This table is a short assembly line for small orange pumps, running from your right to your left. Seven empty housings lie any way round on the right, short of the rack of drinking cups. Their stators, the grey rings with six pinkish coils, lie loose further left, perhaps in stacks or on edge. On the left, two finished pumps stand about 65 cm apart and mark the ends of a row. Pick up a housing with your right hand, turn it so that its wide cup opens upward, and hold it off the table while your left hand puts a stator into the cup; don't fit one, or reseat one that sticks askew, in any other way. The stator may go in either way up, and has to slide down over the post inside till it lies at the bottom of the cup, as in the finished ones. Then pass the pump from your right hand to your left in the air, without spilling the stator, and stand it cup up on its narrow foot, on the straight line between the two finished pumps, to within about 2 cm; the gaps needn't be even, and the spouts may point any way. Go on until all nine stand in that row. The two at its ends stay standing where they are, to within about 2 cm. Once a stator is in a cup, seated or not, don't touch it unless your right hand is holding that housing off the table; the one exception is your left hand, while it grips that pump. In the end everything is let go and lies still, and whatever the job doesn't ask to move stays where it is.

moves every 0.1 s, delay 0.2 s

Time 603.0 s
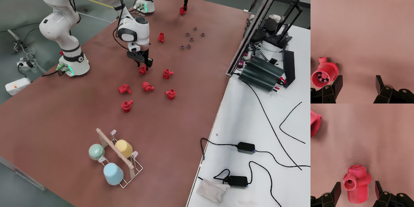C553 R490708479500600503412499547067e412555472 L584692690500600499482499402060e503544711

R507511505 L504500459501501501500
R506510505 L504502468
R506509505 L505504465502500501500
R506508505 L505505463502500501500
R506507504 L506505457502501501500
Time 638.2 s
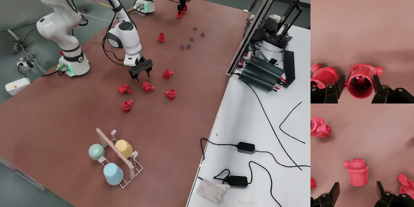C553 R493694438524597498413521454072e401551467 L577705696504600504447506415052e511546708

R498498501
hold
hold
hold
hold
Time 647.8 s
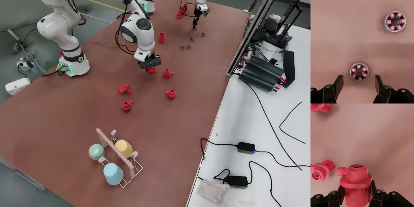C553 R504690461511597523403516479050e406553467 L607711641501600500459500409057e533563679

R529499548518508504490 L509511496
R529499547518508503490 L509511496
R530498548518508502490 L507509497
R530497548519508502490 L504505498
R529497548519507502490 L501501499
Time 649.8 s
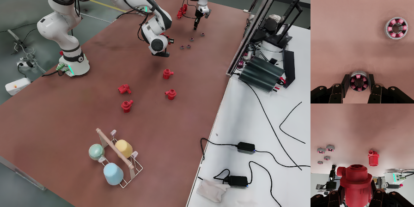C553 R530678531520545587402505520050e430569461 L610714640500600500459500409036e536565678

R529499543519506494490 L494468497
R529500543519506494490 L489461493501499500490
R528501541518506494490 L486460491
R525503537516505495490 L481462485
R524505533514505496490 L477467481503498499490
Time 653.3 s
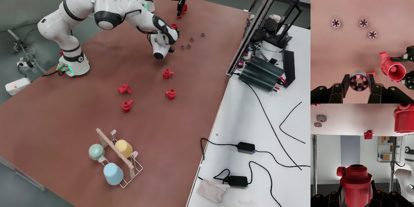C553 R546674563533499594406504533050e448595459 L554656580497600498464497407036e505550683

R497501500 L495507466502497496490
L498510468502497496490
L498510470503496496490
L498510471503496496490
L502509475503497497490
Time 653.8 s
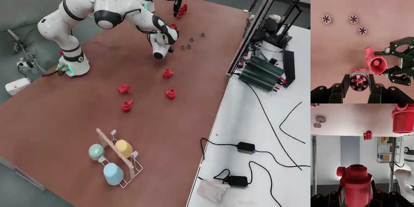C553 R545674563533499594406504533050e448594459 L547654571497600498464497407036e505551679

L504509477502497497490
L505509479502497497490
L505509480502497496490
L504509480502497496490
L503509480502497496490
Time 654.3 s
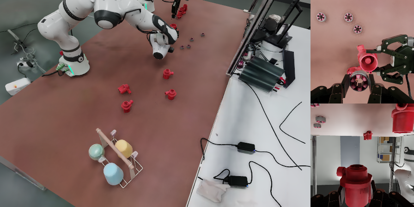C553 R545674563533499594406504533050e448594459 L543654567497600499465497407036e505553676

L503510480502497497490
L506510482502497497490
L508510484502497497490
L510509486502497496490
L510509487502497496490
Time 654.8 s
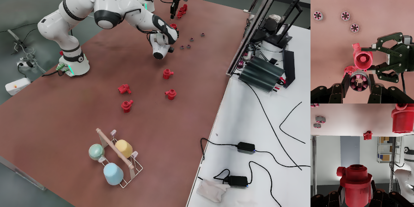C553 R545674563533499594406504533050e448594459 L541655564497600499465498407036e505554674

L510508488502497496490
L507508488501497497490
L505506490
L503503493
L502500497
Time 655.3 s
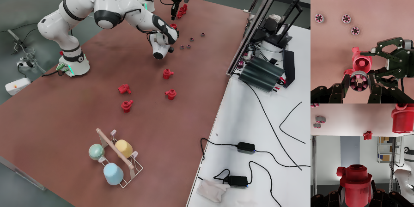C553 R545674563533499594406504533050e448594459 L543656562499600500467500406036e506555672

L501497500
L500497502
L499497503
L499498504
L499498504
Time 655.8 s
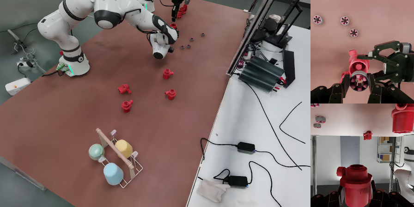C553 R545674563533499594406504533049e448594459 L544657560500600500468500405036e507557670

L499498504
L499498504
L499498504
L499498504
L499499504
L499500503
L499501503
L500501502
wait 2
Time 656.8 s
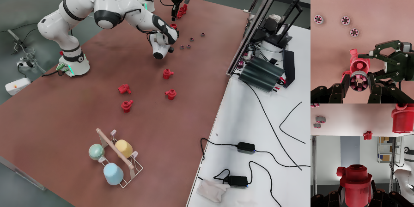C553 R545674563533499594406504533049e448594459 L543657561500600500467500405036e507556670

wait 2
L504505498
L507509497499500499490
L507514497
L506518497499500498490
L504519496
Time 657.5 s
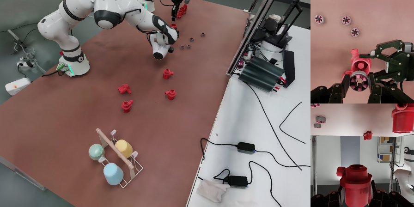C553 R545674563533499594406504533049e448594459 L544657561500600500468500405036e507556671

L503519495
L503515494
L503511493
L503509492
L503508492
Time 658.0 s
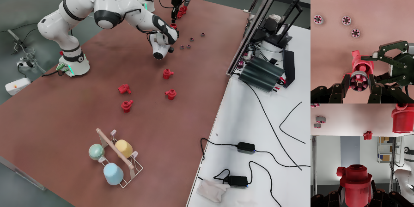C553 R545674563533499594406504533049e448594459 L544661562501600500467500406036e507556671

L503508493
L502506494
L502505494
L501504495
L501504496
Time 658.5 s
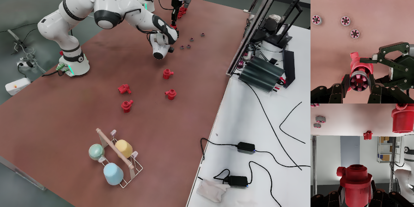C553 R545674563533499594406504533049e448594459 L545664562502600500468500405036e507557670

L501504497
L500504498
L500503499
L500502499
L500502499
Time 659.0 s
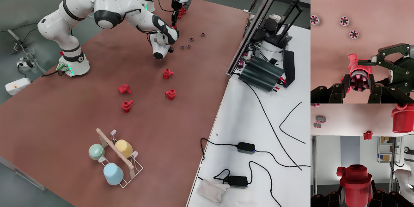C553 R545674563533499594406504533049e448594459 L545666561502600500468500405036e508558668

hold
hold
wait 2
L500500500500501499524
L500500500500501499524
L500500500500500500524
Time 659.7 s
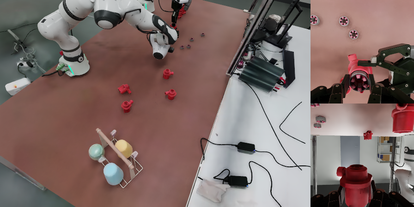C553 R545674563533499594406504533049e448594459 L545667560502600500468500405036e508558668

L500500500500500500518
L500500501500500500506
hold
hold
hold
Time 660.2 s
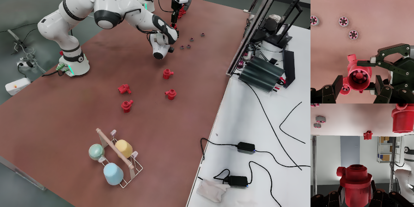C553 R545674563533499594406504533050e448594459 L545667560503600500467500406060e508558668

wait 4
L499503501
L499506501
L499509501
L499510502
L499511502501500501500
L498511502
L499509502
L499506501
L499504501
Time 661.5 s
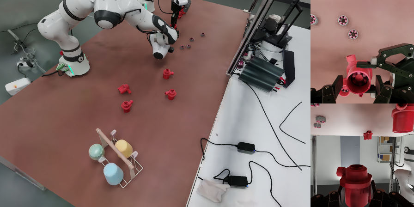C553 R545674563533499594406504533050e448594459 L545670560502600500467501406060e508559667

L499502501
hold
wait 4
L499500501500500500460
L499500501500500500460
L499499501500500500460
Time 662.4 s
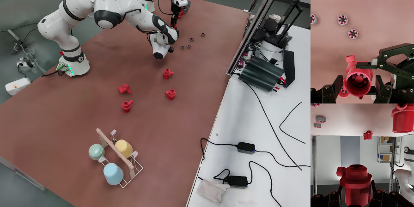C553 R545674563533499594406504533050e448594459 L545672560502600500467501406059e509560666

L499499500500500500460
L499499500500500500460
L499499500500500500460
hold
hold
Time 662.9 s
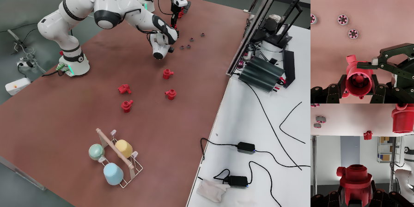C553 R545674563533499594406504533050e448594459 L545672561502600501467501406045e509560666

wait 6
R500500501500500500524
R500500501500500500524
R500500501500500500524
R501500500500500500520
R501502498500500500507
R501503497 L502499501
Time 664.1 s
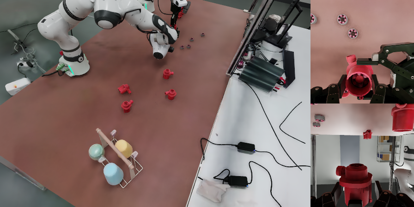C553 R545673564532498595406504532070e448594459 L544672560502600501467501406045e509560666

R501504497 L503499502
R501504498 L503499502
R500503499 L503499502
R500503500 L502499501
L502499501
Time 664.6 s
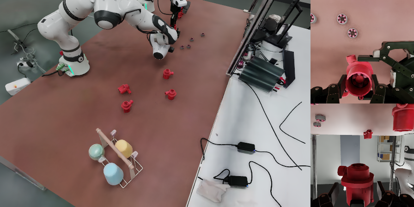C553 R546674563533498594406504533073e448594459 L544672560502600501467501406045e508560666

hold
R496500490
R492499479
R487499466498500501500 L502499508
R480499457496501503500 L505500516
